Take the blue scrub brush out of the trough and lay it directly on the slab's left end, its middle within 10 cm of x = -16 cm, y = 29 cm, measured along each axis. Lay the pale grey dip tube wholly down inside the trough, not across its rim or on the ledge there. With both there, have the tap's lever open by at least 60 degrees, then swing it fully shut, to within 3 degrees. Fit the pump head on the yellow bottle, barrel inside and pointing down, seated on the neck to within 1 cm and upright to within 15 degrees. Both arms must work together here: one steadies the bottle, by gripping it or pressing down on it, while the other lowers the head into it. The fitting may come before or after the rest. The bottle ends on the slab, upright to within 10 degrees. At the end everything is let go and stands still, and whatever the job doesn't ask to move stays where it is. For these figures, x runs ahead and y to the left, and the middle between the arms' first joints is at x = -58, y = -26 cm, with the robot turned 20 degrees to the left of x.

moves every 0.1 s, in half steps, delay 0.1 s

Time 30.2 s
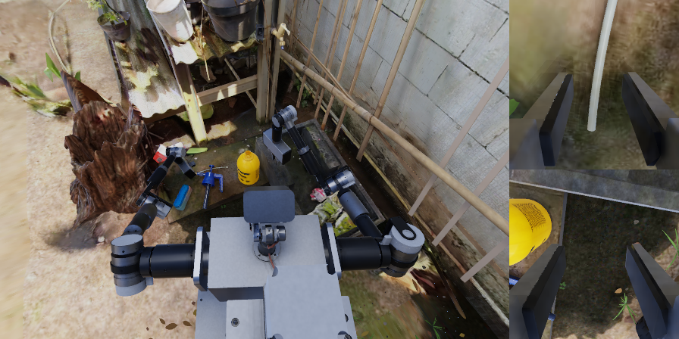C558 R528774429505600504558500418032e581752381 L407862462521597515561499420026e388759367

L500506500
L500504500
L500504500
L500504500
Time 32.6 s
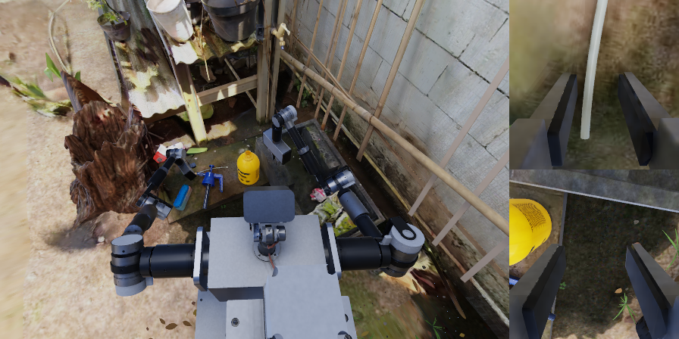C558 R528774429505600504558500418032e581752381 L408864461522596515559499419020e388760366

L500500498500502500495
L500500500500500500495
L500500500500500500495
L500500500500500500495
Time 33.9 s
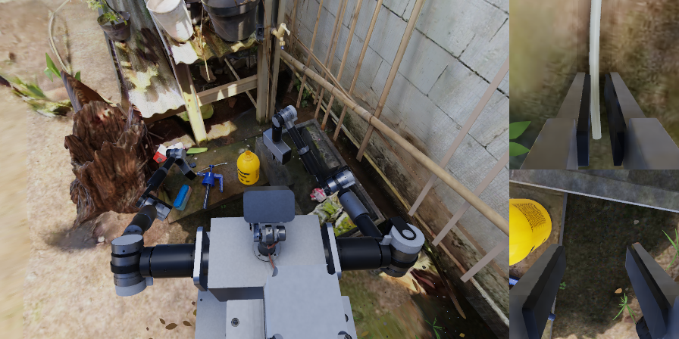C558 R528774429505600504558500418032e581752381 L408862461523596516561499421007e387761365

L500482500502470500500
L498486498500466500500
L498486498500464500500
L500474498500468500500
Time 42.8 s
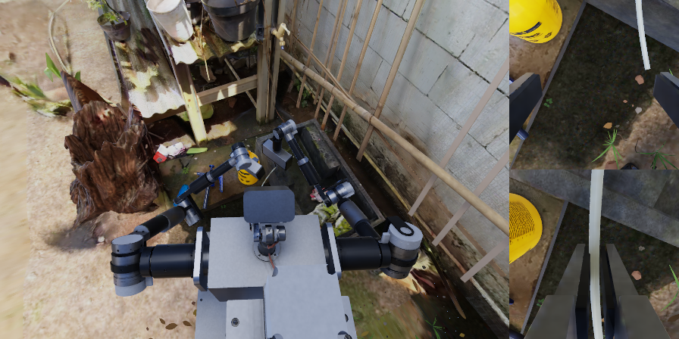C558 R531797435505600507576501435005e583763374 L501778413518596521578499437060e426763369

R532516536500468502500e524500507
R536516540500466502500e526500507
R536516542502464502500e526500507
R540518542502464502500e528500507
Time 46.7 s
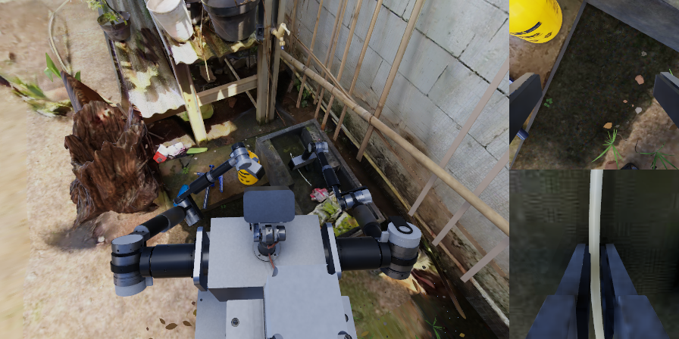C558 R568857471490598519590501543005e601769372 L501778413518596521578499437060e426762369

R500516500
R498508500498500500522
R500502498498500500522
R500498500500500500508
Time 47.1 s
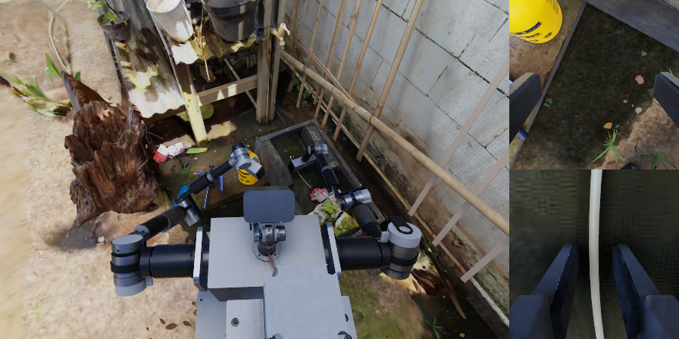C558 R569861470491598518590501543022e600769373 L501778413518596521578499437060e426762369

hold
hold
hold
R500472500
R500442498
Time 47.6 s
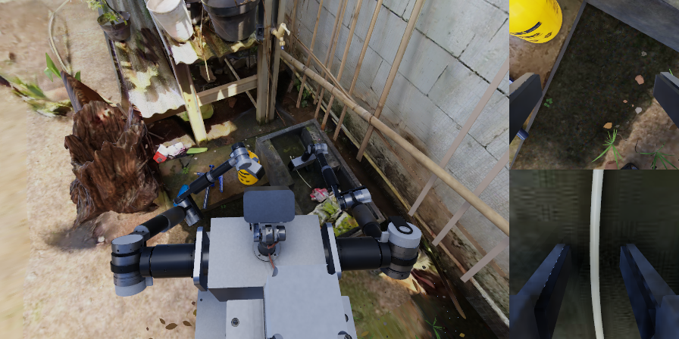C558 R568859470490598518590501543026e601769373 L501778413518596521578499437060e426762369

R504420496502500500529
R507408490502500500529
R509406486500500500508
R511406485
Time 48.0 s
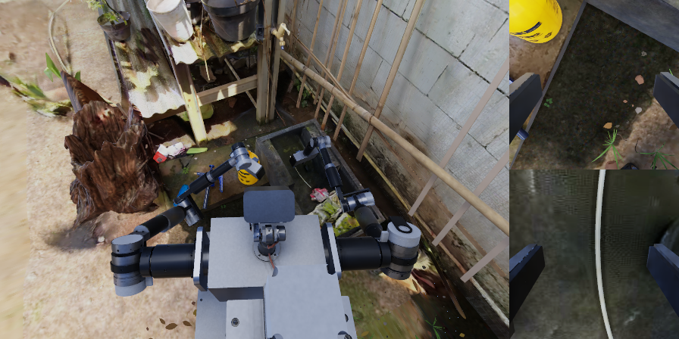C558 R569841469490598518590501544055e605771371 L501778413518596521578499437060e426762369

R511406485
R511406483
R511404483
R511404485
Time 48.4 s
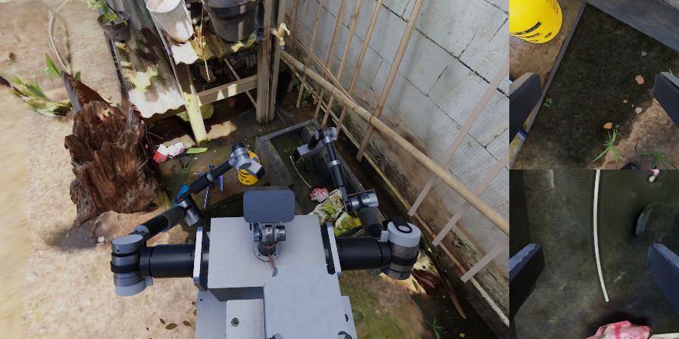C558 R571822464491598518590500544055e608771371 L501778413518596521578499437060e426762369

R509404484
R509404484
R509416486
R507426488
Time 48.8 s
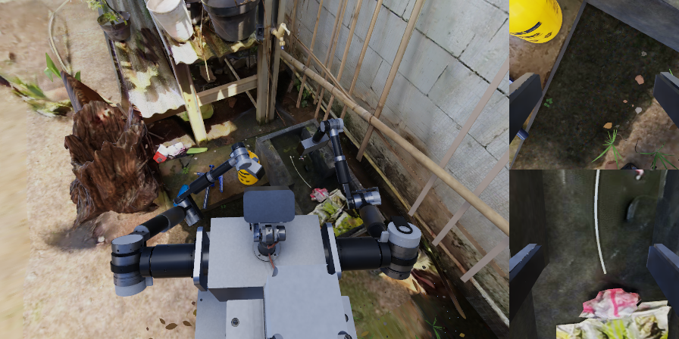C558 R573803460491598518590500544055e610769373 L501778413518596521578499437060e426762369

R504460494e492494506
R502488502e490500499
hold
hold
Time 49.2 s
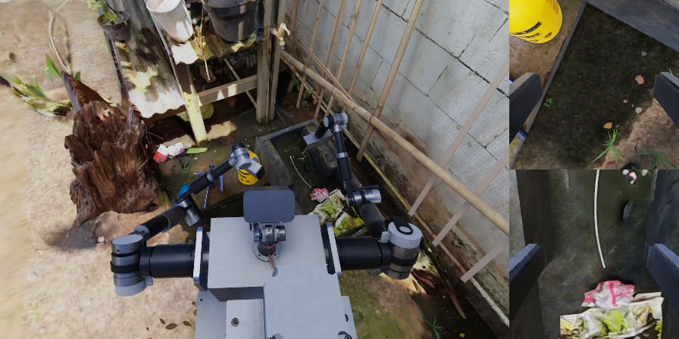C558 R574794459490598519590501543055e610767375 L501778413518596521578499437060e426763368

hold
L473534519496490498500e477522485
L399626563490462491500e425568446
L293730591484434493500e369608395
L343664550488456501500e410570425
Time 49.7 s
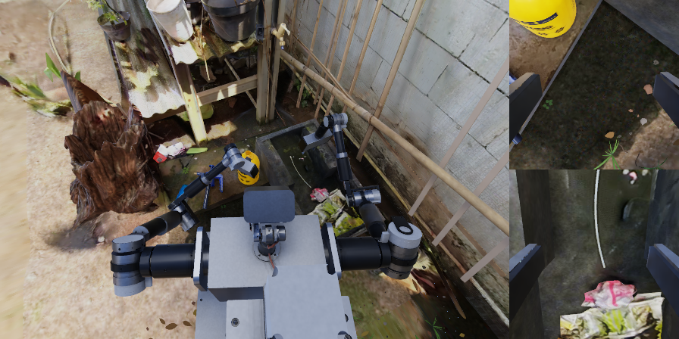C558 R574794459490598519590501543055e610767375 L487794422518596521588494453060e417770361

L303676524492456508500e407560409
L239712521497446512500e382564378
L308648492493464514500e420538416
L397572483496484508500e460516454
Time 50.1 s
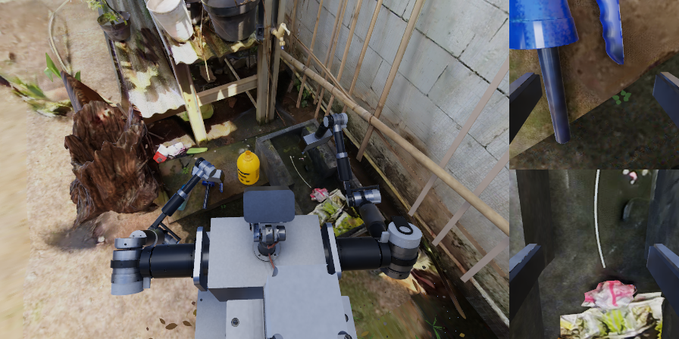C558 R574794459490598519590501543055e610767375 L442833429505598520599498487060e395784342

L448532495500492502500e481508477
L476514495
hold
hold
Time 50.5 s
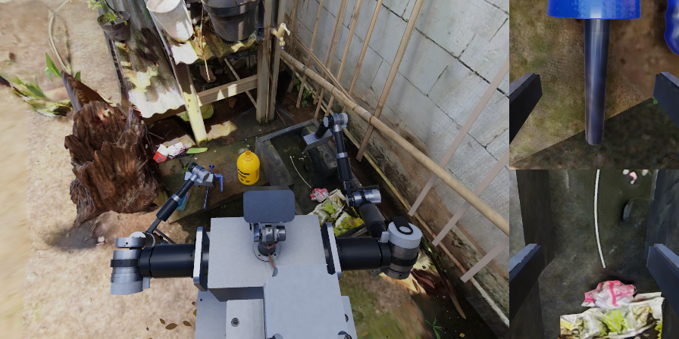C558 R574794459490598519590501543055e610767375 L433840428502598519600500492060e391786336

hold
L502528508e504504496
L505588518506502500500e513512485
L505630518508504500500e517518475
L502612504e515514479
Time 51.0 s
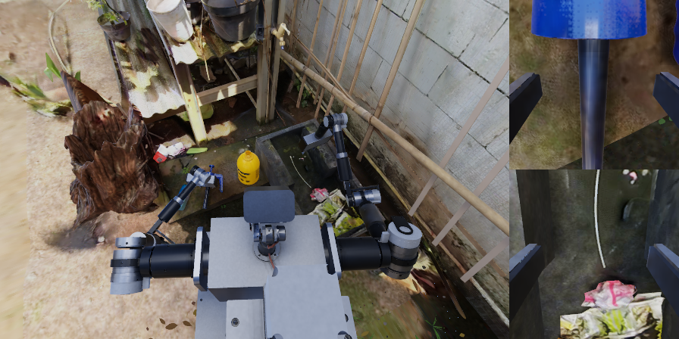C558 R574794459490598519590501543055e610767375 L434851432503597524600499491060e393787335

L500550498e509506490
L500510500
hold
hold
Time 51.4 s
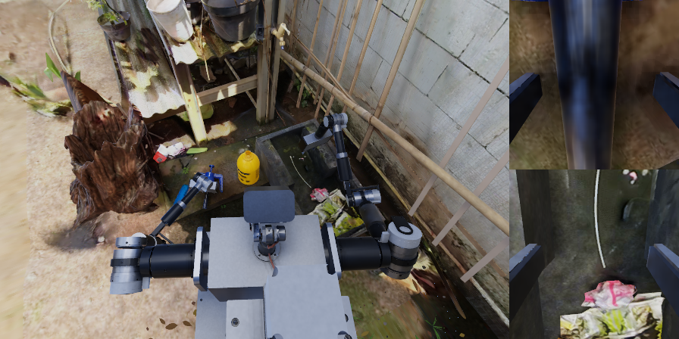C558 R574794459490598519590501543055e610767375 L434862431503597523599500490060e394789333

hold
L500498500502500500460
L500500500502500500460
L500500500500500500464
L500500500500500500476
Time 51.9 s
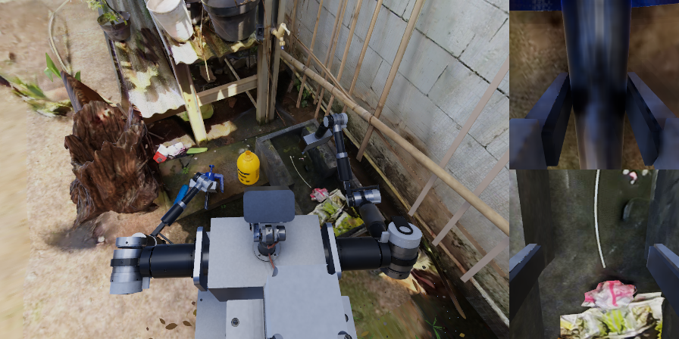C558 R574794459490598519590501543055e610767375 L434861431503597524599500490024e395789333

L500500500500500500478
L500500498500500500478
L500500500500500500478
L500476500
L502450500
L508426506500506500490
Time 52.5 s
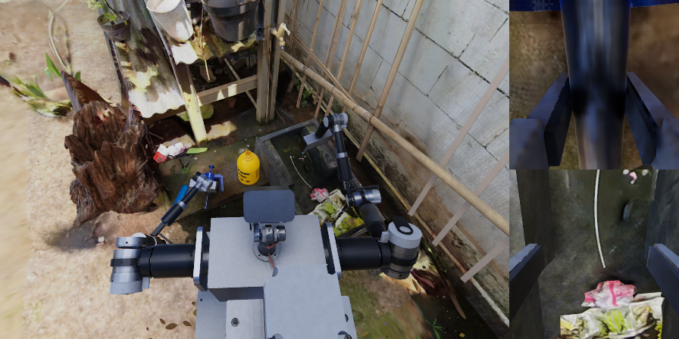C558 R574794459490598519590501543055e610767375 L435859430503597523599500490023e394788333

L510412509500508500490
L517402515500512500490
L523400517500516500490
L527398521500520500490
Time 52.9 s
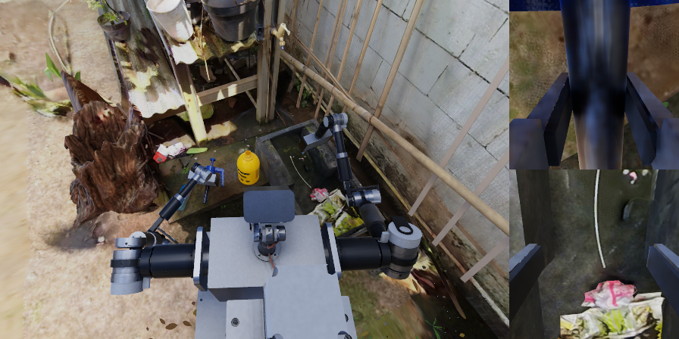C558 R574794459490598519590501543055e610767375 L437840432504598522599500483023e393785339

L529398522500520500490
L529396524500520500490
L529396524500520500490
L531398522500520500490
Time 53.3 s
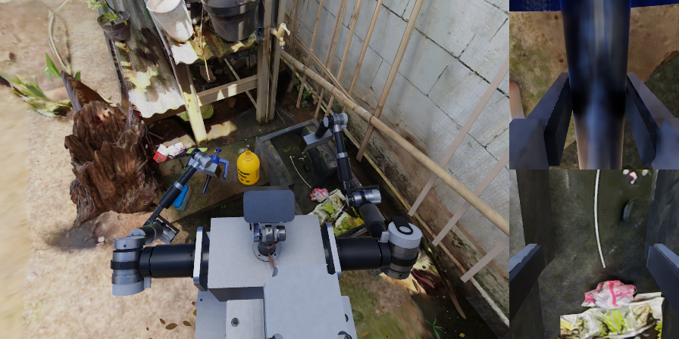C558 R574794459490598519590501543055e610767375 L442819436507598520595500468023e394778350

L533400518500520500490
L544408508500522500490
L552414501500522500490
L567422489500522500490
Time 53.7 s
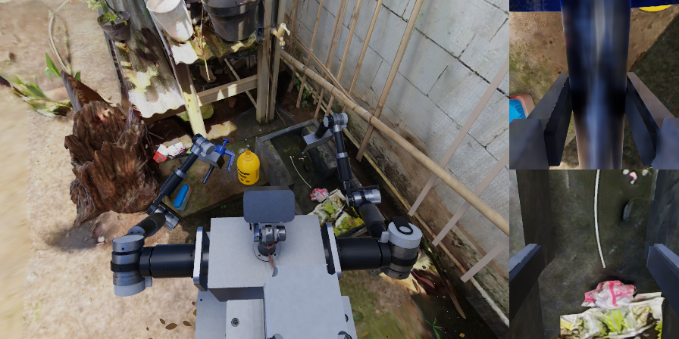C558 R574794459490598519590501543055e610767375 L450800438510598517589499454023e398769361

L575430482502522500490
L581436476502524500490
L582438472500524500490
L580438472500524498490
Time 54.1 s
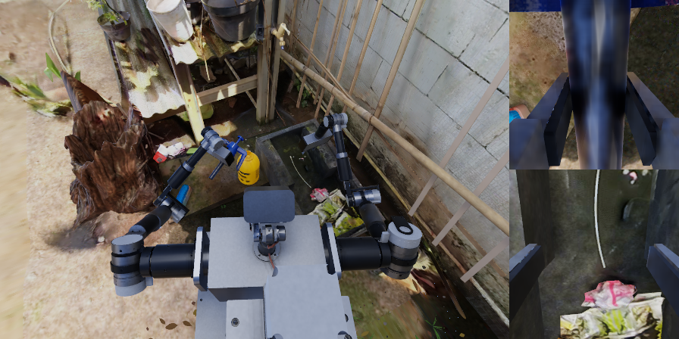C558 R574794459490598519590501543055e610767375 L466786434512598516580500440023e407763368

L577442474500522498490
L563452479500518500490
L551460485502516500490
L526478491502508500490e507480514
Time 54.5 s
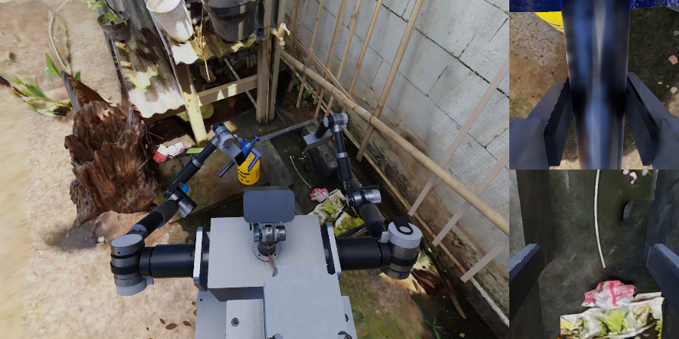C558 R574794459490598519590501543055e610767375 L480775428515598514569499428023e416757373

L508494498e496488508
hold
hold
hold
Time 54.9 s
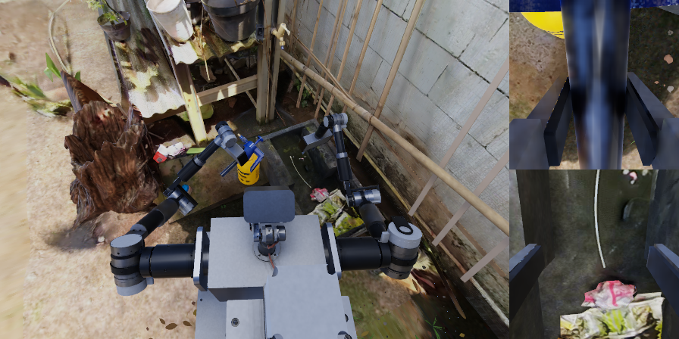C558 R574794459490598519590501543055e610767375 L483773427515598514567500426023e417755375

hold
R494502500502500502500e500504496
R480510499504498508500e503514488
R458520496507494514500e505524478
R438528491509494522500e508534466
R423530484510494533500e510542456
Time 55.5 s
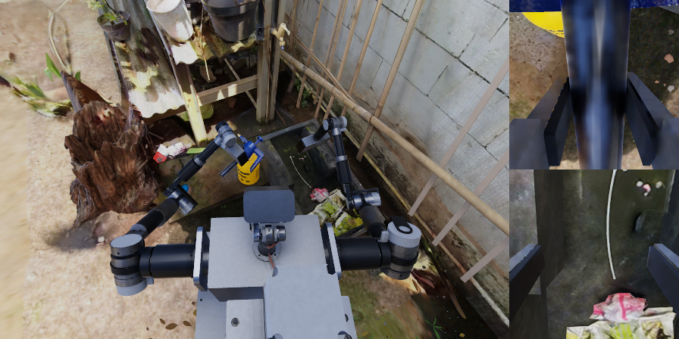C558 R567797459482596522588506546055e610770371 L483774427515598513568500426023e417755375

R409526475512494539500e513550445
R398520465512494545500e515552435
R392506452509496551500e516554429
R395490445507500556500e516554421
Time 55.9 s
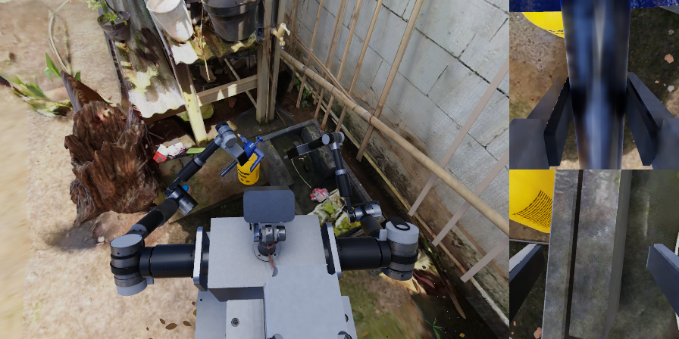C558 R546800454452582530581528552055e613780360 L483774427515598513568500426023e417755375

R401474437503504560500e517552413
R413460431499508562500e519548409
R429446430497510564500e519542405
R449438433493512564500e519538403
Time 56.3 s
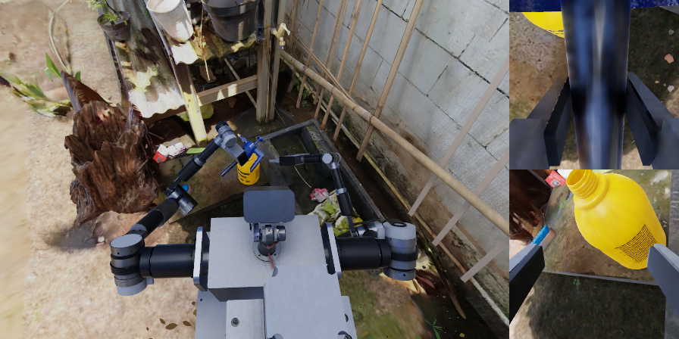C558 R526791442421551535562561550055e616790342 L483774427515598513568500426023e417755375

R469434438487516559500e517530407
R487434445483516557500e517524411
R502438454483516553500e516518417
R516446465484516547500e514514423
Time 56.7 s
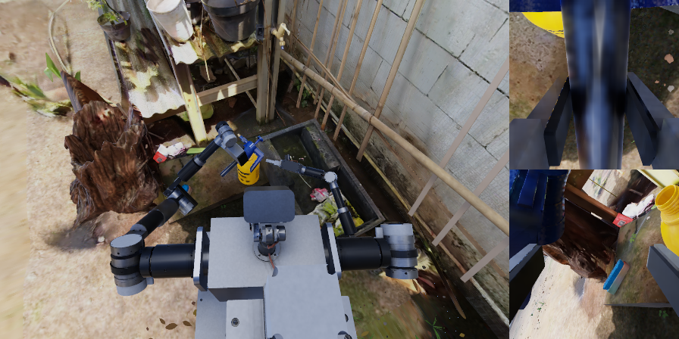C558 R520776430410516542533586538055e620796323 L483774427515598513568500426023e417755375

R522456471484514539500e511508434
R521470479484512531500e509506446
R519480485487508523500e508502460
R512490491491504514500e505502478
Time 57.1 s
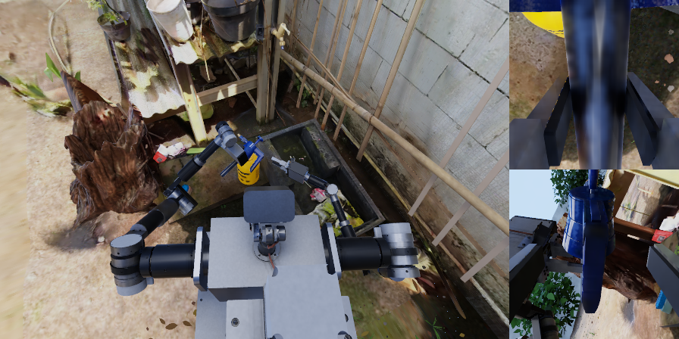C558 R524767426413496550511596526056e622798311 L483774427515598513568500426023e417755375

R504498498e502500492
hold
hold
hold
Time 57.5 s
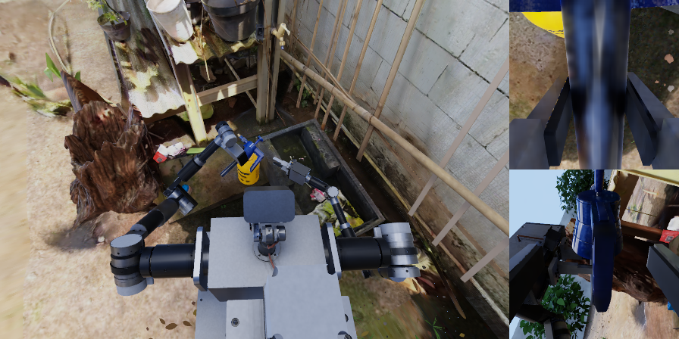C558 R525766425414494551507597523056e621798310 L483774427515598513568500426023e417755375

hold
R477502517502498502500e483500519
R421504550504494504500e443500565
R376500570506490506500e413492598
R387492554506490504500e426488584
R445492523504494502500e464492540
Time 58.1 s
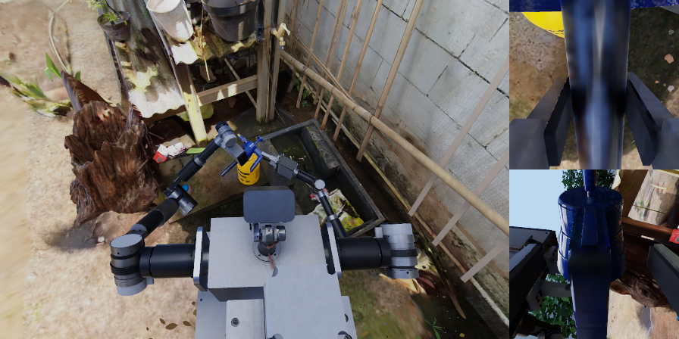C558 R508767434412490547503597526056e612798320 L483774427515598513568500426023e417755375

R488496505
hold
hold
hold
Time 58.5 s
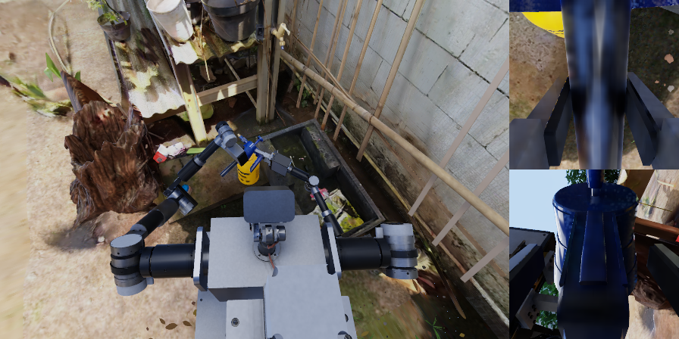C558 R504766436411489545502596527056e608797325 L483774427515598513568500426023e417755375

R500498500500500500460
R500500500500500500460
R500500500500500500469
R500500500500500500480
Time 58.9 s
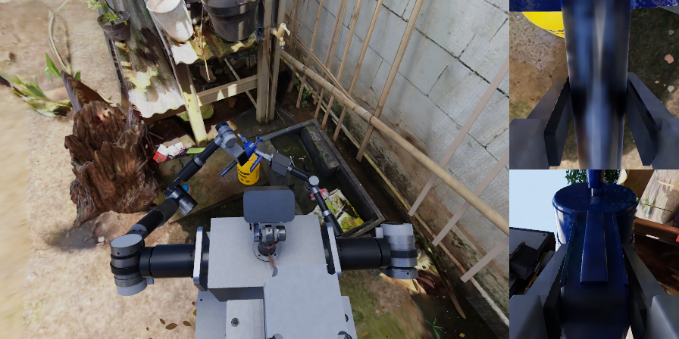C558 R504767436411489545502596527021e608797325 L483774428515598513568500427023e417755375

R500500500500500500481
R500500500500500500481
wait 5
L500500500500500500523
L500500500500500500523
L500500500500500500513
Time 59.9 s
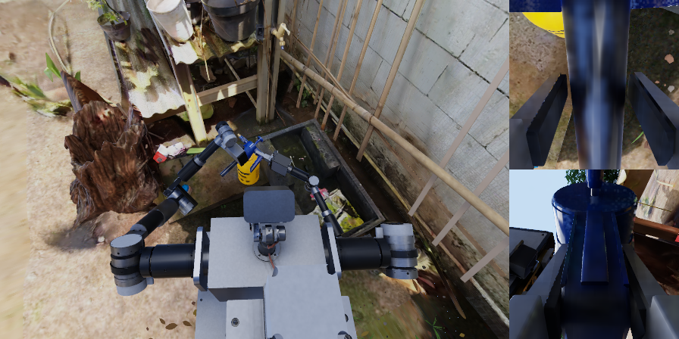C558 R504767436411489545502596527021e608797325 L483774428515598513568500426039e417755375

hold
hold
hold
L498478496500500500537
L494458494500500500537
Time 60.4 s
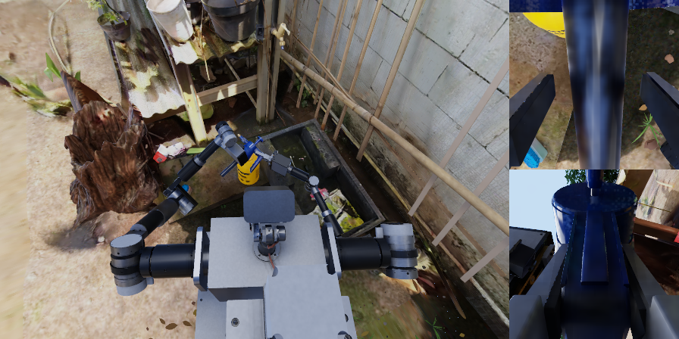C558 R504767436411489545503596527021e608797325 L482773427515598513568500426057e417754375

L492444494500500500513
L490438491
L492440494e489460521
L494446496e485458521
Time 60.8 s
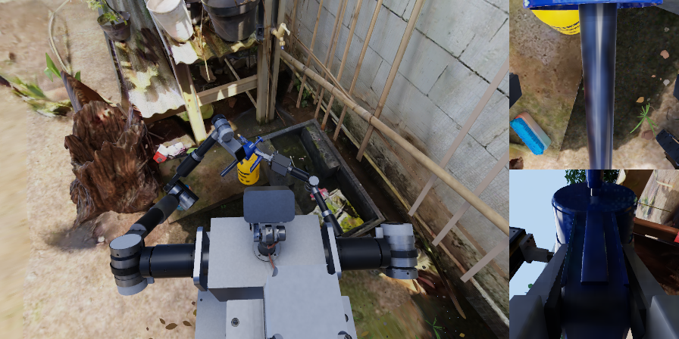C558 R504767436411489545503596527021e608797325 L481762426515598513568499426082e418749378

L494468500
L498490500
hold
hold
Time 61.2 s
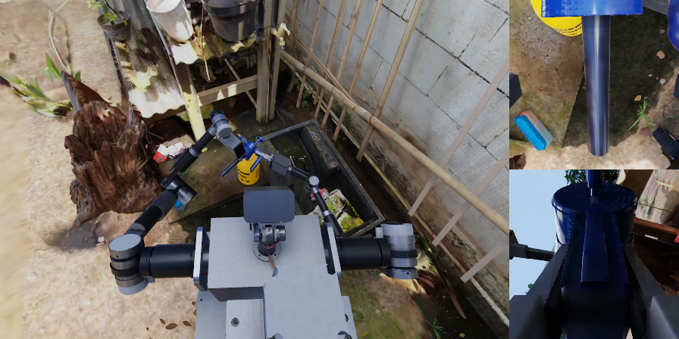C558 R504767436411489545503596527021e608797325 L480756426515598514568500426082e416744380

hold
L506498504502500496500e500502500
L517490515505500490500e500502498
L533476530509502480500e502502498
L548460545516502471500e500504498
L555442557522502463500e500504498
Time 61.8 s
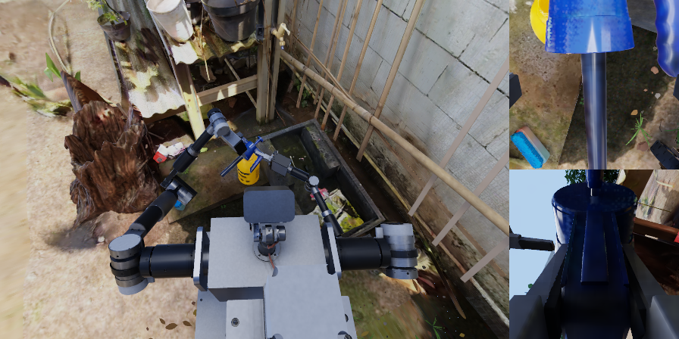C558 R504767436411489545503596527021e608797325 L485752430526595519567497426082e416745380

L559422569526502459500e502504498
L554402579530500455500e504504496
L546382584535498452500e504506496
L532364586539496452500e504506496
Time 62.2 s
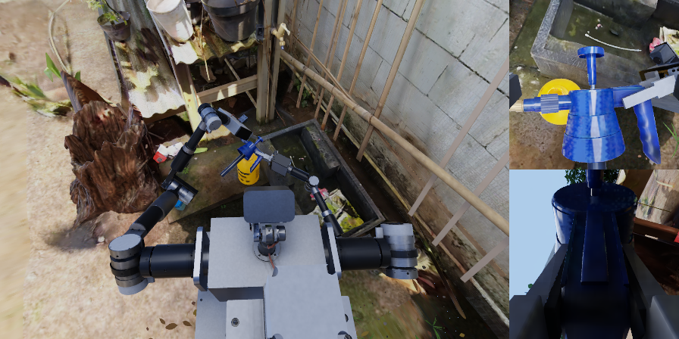C558 R504767436411489545503596527021e608797325 L498734446554576537564491424082e417746380

L514350585543496452500e504506496
L494342580544494454500e504508494
L472340573544490456500e504508496
L457342562544488460500e504506496
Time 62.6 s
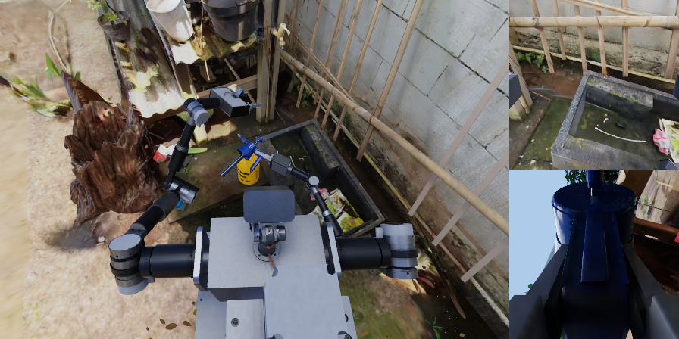C558 R504767436411489545503596527021e608797325 L500701464572537558565493424082e417747379

L443352551542486464500e504506496
L434368539538484468500e504506496
L432388529531486474500e504504496
L441412519525488479500e504502498
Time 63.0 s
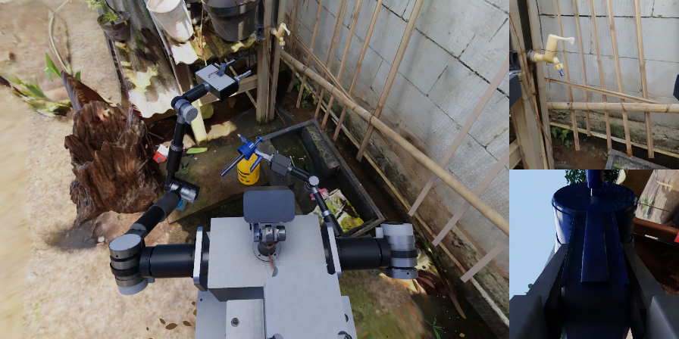C558 R504767436411489545503596527021e608797325 L488671474570498571571498430082e418748378

L453434512519490485500e502502498
L472464507512494493500e502502498
L490488501e500500500
hold
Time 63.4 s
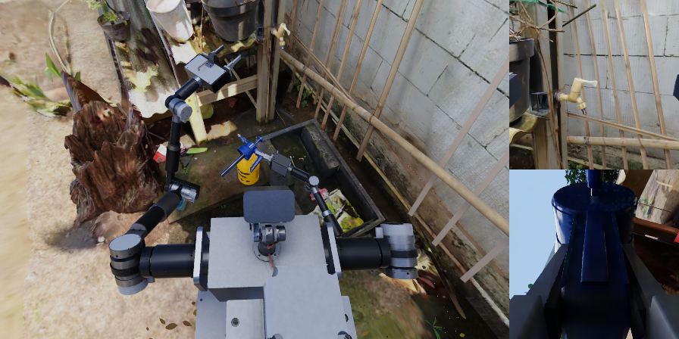C558 R504767436411489545503596527021e608797325 L479659477565483574575500434082e419749378

hold
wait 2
R502500504500502498490e502500502
R503500516502506496490e500498506
R506500532506510492490e495496514
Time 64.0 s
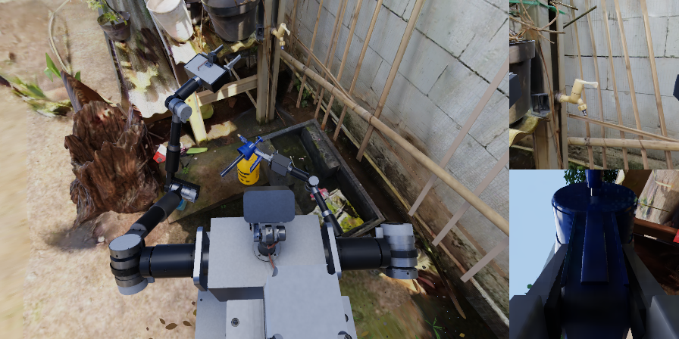C558 R504767437412490546504596527021e608797325 L479658477565483574575500434082e419749378

R511500551509514488490e491494522
R519492567511520485490e489492527
R524486581513524483490e486490533
R531478592517528483490e486488539
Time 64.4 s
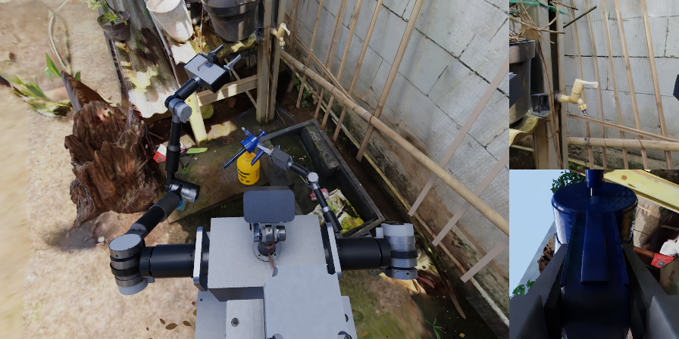C558 R507768449418496556517593532021e607796329 L479658477565483574575500434082e419749378

R539468598521532481490e484486541
R547454603523534479490e482482545
R555440605525536479490e479480549
R563424603529538479490e479476551
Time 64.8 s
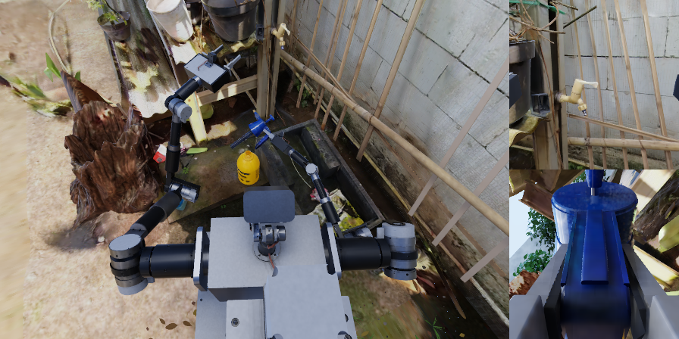C558 R517761470433497574540583539021e603792338 L479658477565483574575500434082e419749378

R565410597533538482490e479474551
R568396588535538482490e479472551
R566384575537538480490e479470551
R563372563539536482490e477466551
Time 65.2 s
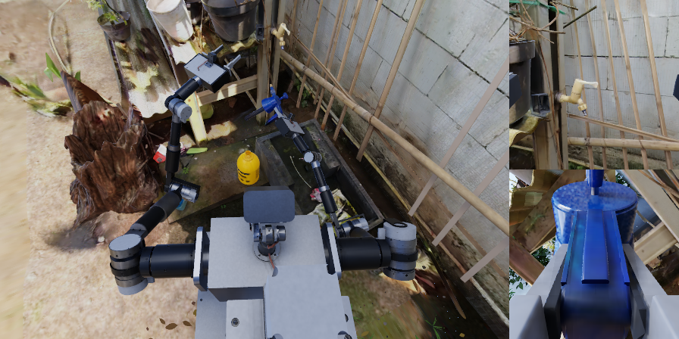C558 R531742490456485588563565543021e599787348 L479658477565483574575500434082e419749378

R556364549541534482490e477466551
R548362535541532482490e479464549
R541360522541530482490e480464545
R532362510541526482490e482462543
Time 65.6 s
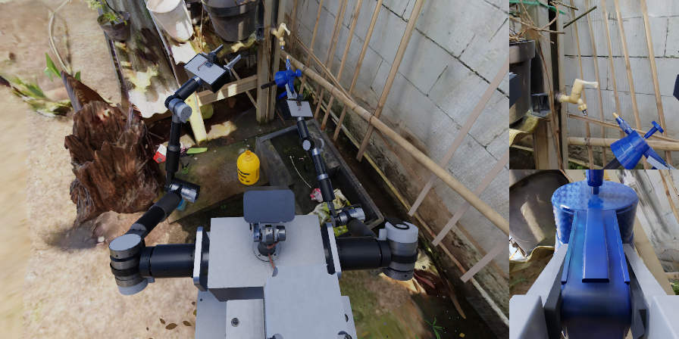C558 R543713500475462589581542541021e594780358 L479658477565483574575500434082e419749378

R520370499539522482490e482464539
R512378491537520482490e480466535
R505388484533518484490e482468531
R499402480531516486490e485470527
